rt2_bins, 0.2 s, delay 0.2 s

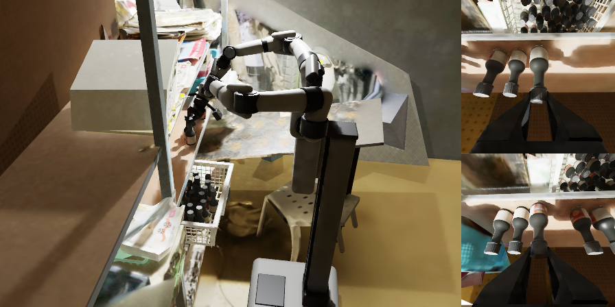R 479 -317 138, 50 -2 -86, 2 100 -1, 26. L 489 -83 142, 50 1 -86, -1 100 0, 26. Camera 84 1512 1082, 12 -82 -56, -99 -14 0

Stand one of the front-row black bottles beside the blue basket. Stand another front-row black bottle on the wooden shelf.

0 130 128 123 128 128 128 255 130 129 121 128 128 129 255
